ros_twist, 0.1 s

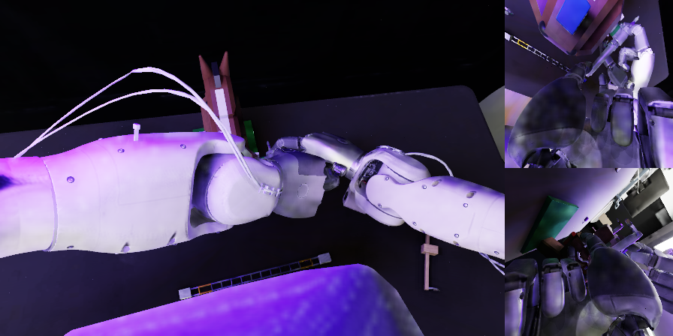R 485 -71 96, -4 82 -58, -100 -5 0, 25, tips -48 -75 194, -45 -110 198, -27 -77 97, -7 -80 92, 12 -87 82. L 414 -71 168, 43 2 -90, 8 -100 1, 24, tips -46 75 188, -44 111 193, -27 81 96, -7 82 90, 12 88 79. Camera 173 13 798, 42 -6 -91, -13 -99 0

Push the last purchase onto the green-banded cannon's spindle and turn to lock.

right_twist: {linear: {x: 0.002, y: -0.016, z: 0.009}, angular: {x: 0.00, y: 0.00, z: 0.00}}
right_gripper: {position: 0.027}
right_thumb: {thumb_x: 0.000, thumb_y: 0.000, thumb_z: 0.000}
right_index: {index_x: 0.000, index_y: 0.000, index_z: 0.000}
right_middle: {middle_x: 0.000, middle_y: 0.000, middle_z: 0.000}
right_ring: {ring_x: 0.000, ring_y: 0.000, ring_z: 0.000}
right_little: {little_x: 0.000, little_y: 0.000, little_z: 0.000}
left_twist: {linear: {x: -0.011, y: 0.000, z: 0.057}, angular: {x: 0.00, y: 0.00, z: 0.00}}
left_gripper: {position: 0.026}
left_thumb: {thumb_x: 0.000, thumb_y: 0.000, thumb_z: 0.000}
left_index: {index_x: 0.000, index_y: 0.000, index_z: 0.000}
left_middle: {middle_x: 0.000, middle_y: 0.000, middle_z: 0.000}
left_ring: {ring_x: 0.000, ring_y: 0.000, ring_z: 0.000}
left_little: {little_x: 0.000, little_y: 0.000, little_z: 0.000}
